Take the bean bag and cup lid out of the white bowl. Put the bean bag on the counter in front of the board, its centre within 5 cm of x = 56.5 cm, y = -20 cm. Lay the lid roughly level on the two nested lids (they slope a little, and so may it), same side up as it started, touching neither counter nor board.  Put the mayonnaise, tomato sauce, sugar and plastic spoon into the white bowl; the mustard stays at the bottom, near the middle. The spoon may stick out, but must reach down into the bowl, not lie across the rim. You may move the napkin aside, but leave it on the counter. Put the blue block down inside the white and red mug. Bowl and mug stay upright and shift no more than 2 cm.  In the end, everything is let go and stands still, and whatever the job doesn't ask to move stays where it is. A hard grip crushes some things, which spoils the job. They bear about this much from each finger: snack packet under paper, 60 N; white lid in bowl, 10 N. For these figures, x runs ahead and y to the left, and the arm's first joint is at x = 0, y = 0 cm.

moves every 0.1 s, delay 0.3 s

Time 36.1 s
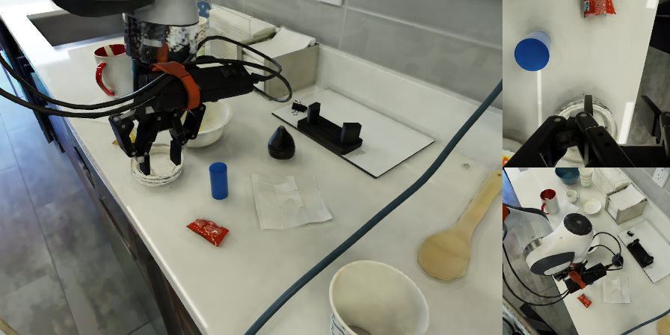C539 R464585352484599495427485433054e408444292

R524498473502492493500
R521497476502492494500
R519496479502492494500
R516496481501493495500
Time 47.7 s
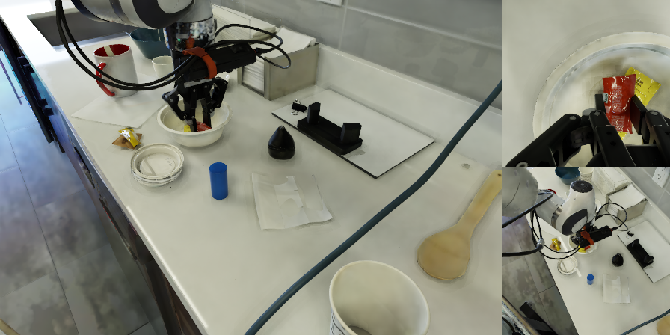C539 R472598401501600499420501439030e424457326

hold
R500498498
R500498497
R500498497
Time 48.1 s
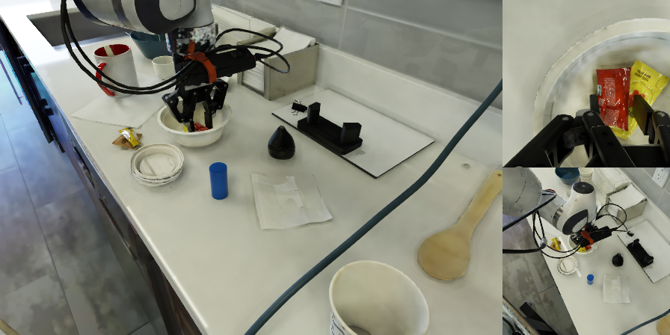C539 R471601404500600500420500441040e425458328

R500498497
R499498498
R499498498
R499498498
R499498498
R499498498
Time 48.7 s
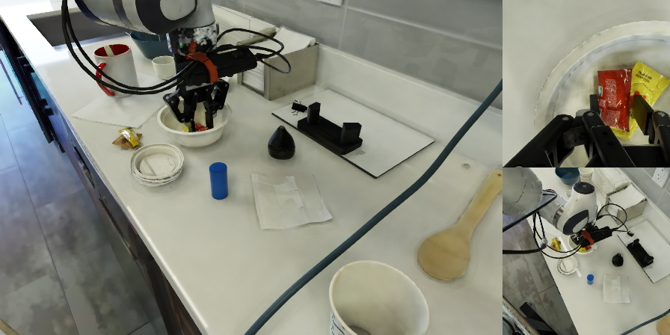C539 R471601404500600500420500440040e425458328

R498498498
R498498498
R498499498
R499499498
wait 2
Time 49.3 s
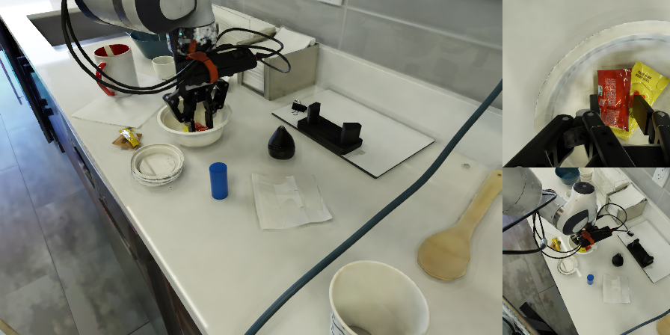C539 R471600403499600500420500440040e425458328

hold
hold
hold
R499480500
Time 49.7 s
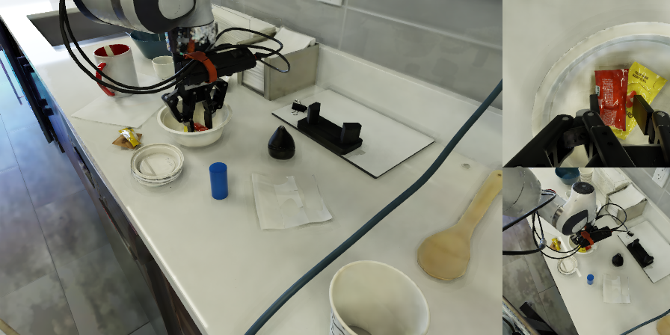C539 R471600403499600500420500440040e424458327

R497459500
R484445498497501499500
R471438496494501497500
R458453495493502496511
R450471493492503494511
R452488491492503494509
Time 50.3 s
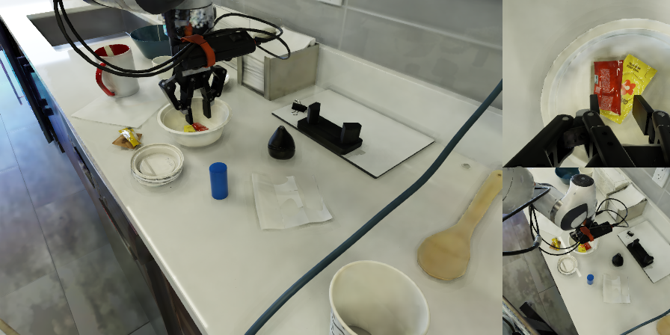C539 R470591404499600500420500440040e421455323

R454501490492503494500
R458507490492504494500
R463508491493504494500
R474505493494503495500
